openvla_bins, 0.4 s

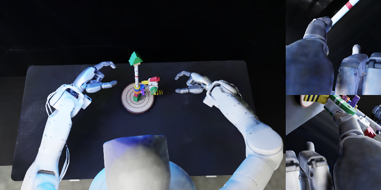R 168 -46 1212, -86 27 44, -3 83 -56, 57, tips -53 -61 203, -52 -130 203, -26 -75 100, -5 -78 94, 13 -85 83. L -120 -79 1036, 96 -2 28, -13 -93 36, 57, tips -50 64 199, -50 131 200, -25 76 99, -4 79 94, 15 84 84. Camera 1231, -1 -36 -93

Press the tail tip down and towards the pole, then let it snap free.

done
